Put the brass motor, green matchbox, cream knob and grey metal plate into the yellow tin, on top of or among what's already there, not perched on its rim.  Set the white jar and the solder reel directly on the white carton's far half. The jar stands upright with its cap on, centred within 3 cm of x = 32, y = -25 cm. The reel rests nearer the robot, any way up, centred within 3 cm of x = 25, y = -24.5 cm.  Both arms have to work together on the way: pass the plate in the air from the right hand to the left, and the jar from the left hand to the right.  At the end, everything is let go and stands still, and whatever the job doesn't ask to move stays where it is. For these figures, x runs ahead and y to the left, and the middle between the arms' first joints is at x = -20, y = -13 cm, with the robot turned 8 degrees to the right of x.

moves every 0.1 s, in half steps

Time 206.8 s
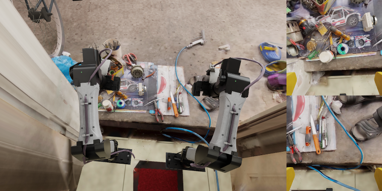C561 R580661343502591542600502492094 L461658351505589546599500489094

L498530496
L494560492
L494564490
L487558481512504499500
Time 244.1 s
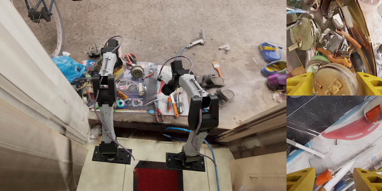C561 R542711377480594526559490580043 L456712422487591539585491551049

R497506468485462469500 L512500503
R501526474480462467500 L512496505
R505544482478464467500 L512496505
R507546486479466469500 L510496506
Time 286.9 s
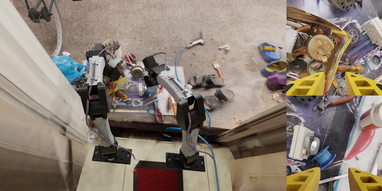C561 R519702383498592539595489530035 L465697389532592524582485445023

R474542503473450485522 L501486480508524500500
R476542503475450487515 L501488484508524500500
R478542503475448487522 L499492484506524500500
R480540501475448487515 L499494486506526500500
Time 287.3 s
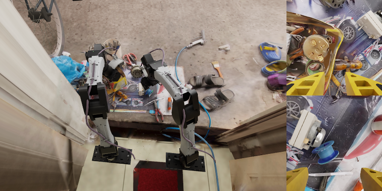C561 R517705382498596526583487553064 L466697387535591521576486436023

R482542503475448487513 L498496490506526500500
R484542503473448487506 L498500494506526498500
R486544503473450487500 L496502498506526498500
R488546503475450487500 L496506500504524498500
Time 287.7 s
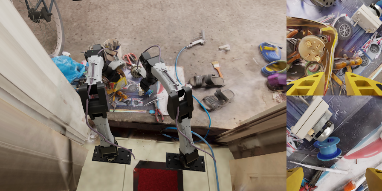C561 R517708382501599513567489574073 L466698386538591518567486427023

R488546503480460491500 L498502500504520500500
R490544500486470495500 L498500500504518500500
R490542498488478497500 L498498500504514498500
R492542496488482497500 L498498500504514498500
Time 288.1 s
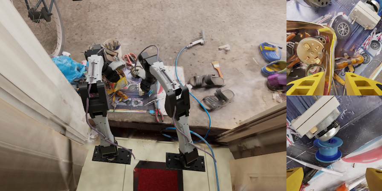C561 R516711382503600509555491583073 L466698387539591516561487422023

R492546496486486497500 L496500498504512498500
R492540496488490499500 L496498498504508498500
R492534498490494500500 L496496498
R492528496492496500500 L496498496
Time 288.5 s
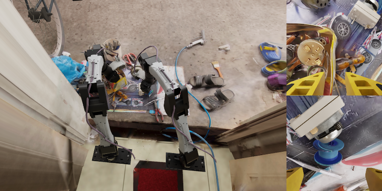C561 R516713382504600508551491586073 L466699387540590516558488420023

R492526496492498500500 L496498496
R494528494492498500500 L496498496
R494528496492498500500 L496498496
R494528494490498500500 L496498496
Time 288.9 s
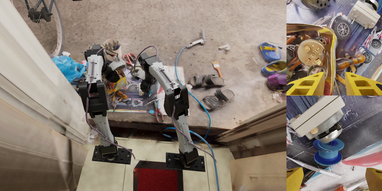C561 R516713382504600508550492586073 L466699387540590516558488419023

R494526494490500500500 L498498498
R494526496492500500500
R492528498492500500500
R494528496492500500500
R494528496492500500500
R494528494492500500500
R494528494492500500500
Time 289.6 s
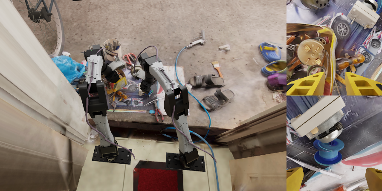C561 R516713382504600507550492586073 L465699387541590516558488419023

R494528494490500500500
R494528494490500500500
R494528496492500500500
R494528498492500500500
R494528496492500498500
R494528496492500498500
R494528496492500500500
R494528496492500500500
R494528496492500498500
R494528496492500498500
R494528496492500500500
R488530501496502508500 L498504496
R484530505501504518500 L498508494498500500500
R484528501503504524500 L498510490
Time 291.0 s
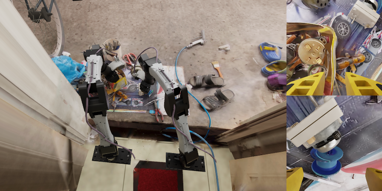C561 R515717384500600510551492586073 L465698387541590516558488419023

R490516492499504518500 L500516490494500500500
R489502488497502512500 L502520490492500498500
R490502490496502508500 L502522490492500498500
R492512490494502504500 L502524492492500498500
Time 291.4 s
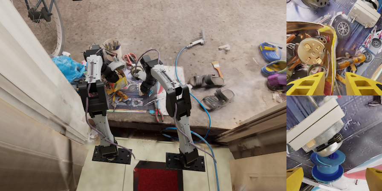C561 R515718384495599510552494585073 L465699387541590515558487419023

R492516490494502504500 L502526492492500498500
R494518492494502502500 L502526492492500498500
R494524490492502502500 L502526490490500498500
R494528490490502502500 L502526490490500498500
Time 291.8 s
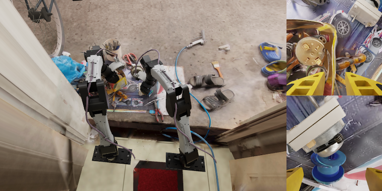C561 R514718384495599510552494585073 L465701387541590513558485420023

R494532490490502500500 L502524492492500498500
R495538488488502501500 L502524492492500498500
R495544488488502501500 L502524492492500498500
R495548488486502499500 L502524492492500498500
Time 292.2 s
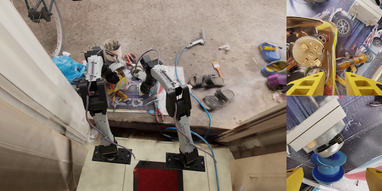C561 R514718384495599510552495585073 L465703387542590512558483420023

R497554486486502499500 L502524492492500498500
R497558486484502499500 L502524492492500498500
R497558486484502499500 L502522492492500498500
R497560486484502497500 L502524492492500498500
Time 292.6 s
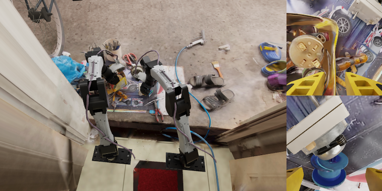C561 R514721383495600508552496585073 L465705387542590510558481420023

R497558486484502497500 L502522492492500498500
R497556486486502499500 L502522492494500500500
R497554486486502499500 L502522492494500500500
R499554484486502499500 L502524490492500498500
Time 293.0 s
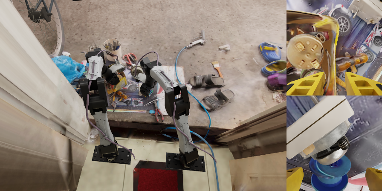C561 R515723383496600506552497585073 L465707387542590508558480421023

R499556484484502497500 L502526490490500498500
R499554484484502497500 L502524490492500498500
R497548486486502499500 L502518492
R497538488488502499500 L502510492
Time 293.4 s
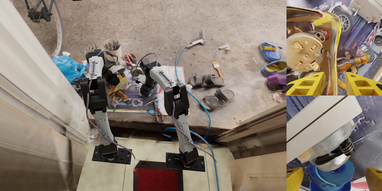C561 R515726383497600504552498585073 L465709387543590507558479421023

R497534488490502500500 L502510490
R497534488490502500500 L502510490
R497534488490502500500 L502510492
R497534488490502500500 L502510492
R497534488490502498500 L502510490
R497534488490502498500 L502510492
R497534488490502500500 L504510490
R497534488490502500500 L504510490
R497534488490502500500 L504510490
R497534488490502500500 L502510490
R497534488490502498500 L504510492
R497534488490502498500 L504510492
R498528490492502498500 L502510492
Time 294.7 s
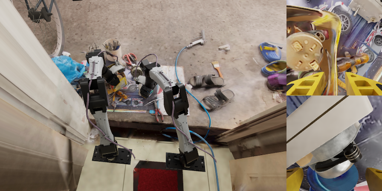C561 R515728382497600502552500585073 L465709386543590506558478421023

R498518492494502500500 L504510492
R498514494 L504510492
R498514494 L502510492
R498514494 L502510492
R500514494 L504510492
R500514494 L504510492
R500514494 L502510492
R500512494 L502510492
R500512494 L504510492
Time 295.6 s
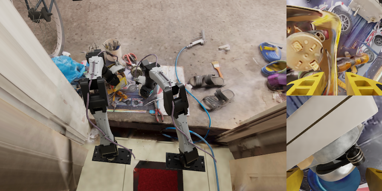C561 R515728382497600501552501585073 L465709386543590506558478421023

R500512494496502498460 L504516490494500500500
R500512494496502498460 L504522490492500498500
R500512496496502498460 L502522490492500498500
R500512494496502498460 L504520490492500500477
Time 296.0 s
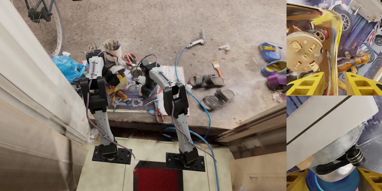C561 R515729382497600501552501585050 L465710386543590506558477421015

R500512496496502498460 L502514492494500500477
R500512494496502498460 L502512492496500500495
R500512496 L498512494494496502500
R500512496 L498512492494496502500
